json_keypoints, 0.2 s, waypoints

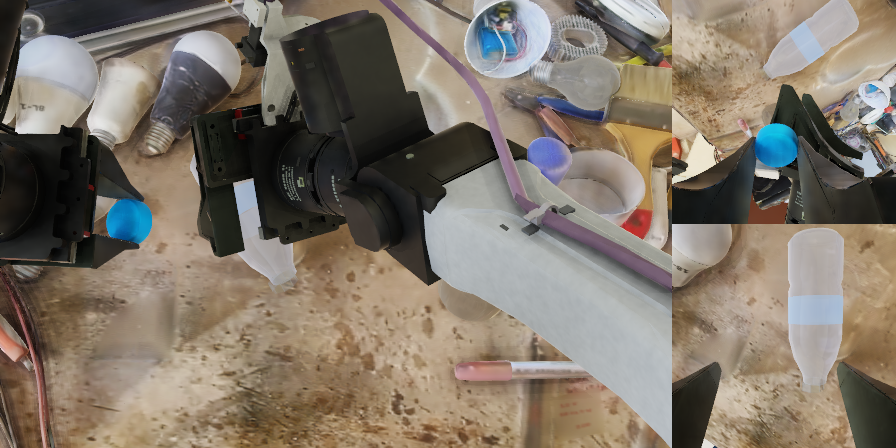R 343 -8 109, 53 45 -72, 41 -88 -25, 86. L 287 88 185, 35 -25 -90, 92 -7 38, 30. Camera -12 8 703, 49 -12 -86, -6 -99 10
{"right": {"points": [279.7, -62.0, 195.5, 321.1, 38.6, 122.1, 365.0, -54.5, 96.0]}, "left": {"points": [245.2, 118.2, 293.4, 310.0, 86.1, 194.4, 263.8, 89.7, 175.6]}}

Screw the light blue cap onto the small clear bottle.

{"right": {"points": [287.1, -60.0, 189.6, 332.0, 29.9, 105.0, 376.2, -66.7, 93.3]}, "left": {"points": [246.5, 115.1, 305.6, 306.9, 103.3, 202.1, 288.9, 103.5, 193.5]}}
